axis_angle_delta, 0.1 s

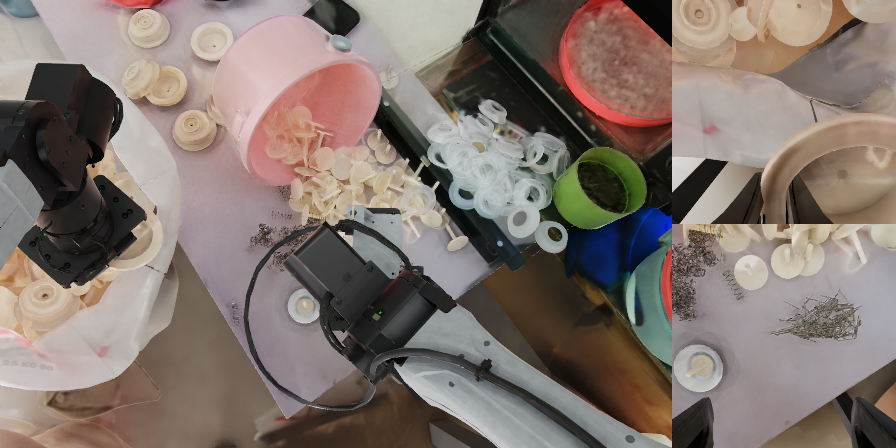R 247 -74 141, 32 -4 -95, -10 -99 1, 69. L 300 222 216, -10 20 -97, 70 -69 -21, 14. Camera 154 -26 775, 27 -2 -96, -10 -99 0

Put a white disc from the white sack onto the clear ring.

right position: -0.9 -3.2 1.3; rotation: -0.48 0.54 0.69 2.2; gripper: 7.0
left position: -1.5 -3.2 1.4; rotation: -0.69 -0.49 -0.53 2.8; gripper: 0.0
